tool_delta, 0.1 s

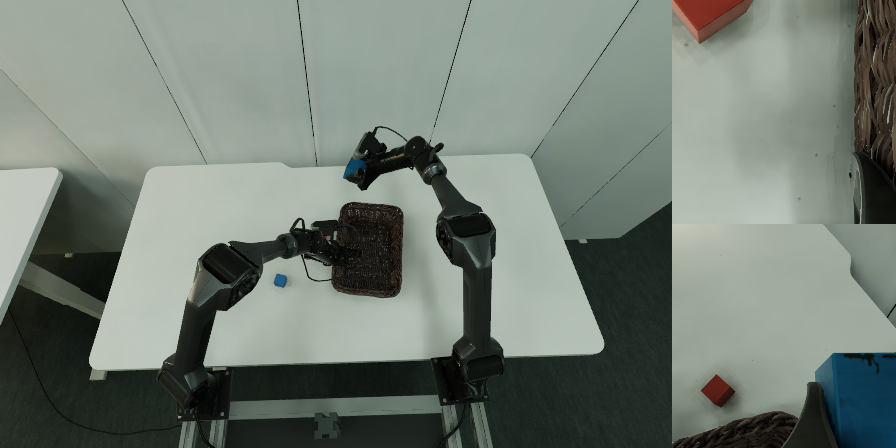R 36 802 646, -69 66 29, 40 2 92, 50. L -7 963 439, 36 91 18, 93 -34 -13, 10. Camera 998, -2 86 51, 100 2 0

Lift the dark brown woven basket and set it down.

R500500500500500500460 L500500497500500501490
